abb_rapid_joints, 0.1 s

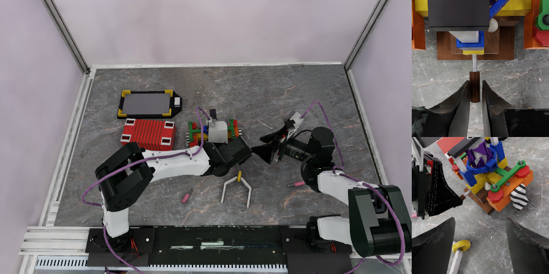R joints 6 73 18 43 -51 11, 279 -139 140, 53 84 -12, 77 -53 -34, 59. L joints -61 107 70 -29 -40 -57, 270 0 60, 71 5 -70, 8 -100 0, 12. Camera -172 6 956, 50 3 -86, 1 -100 -3
T_ROB_R: MoveAbsJ [5.8,73.3,17.6,43.2,-51.5,10.7], vmax, fine, tool0;
T_ROB_R: g_MoveTo 59.4;
T_ROB_L: MoveAbsJ [-60.8,107.4,69.5,-29.2,-39.8,-56.8], vmax, fine, tool0;
T_ROB_L: g_MoveTo 11.6;

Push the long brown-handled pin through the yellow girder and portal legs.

T_ROB_R: g_MoveTo 59.5;
T_ROB_L: MoveAbsJ [-60.4,107.8,71.1,-31.0,-39.2,-57.2], vmax, fine, tool0;
T_ROB_L: g_MoveTo 0.0;
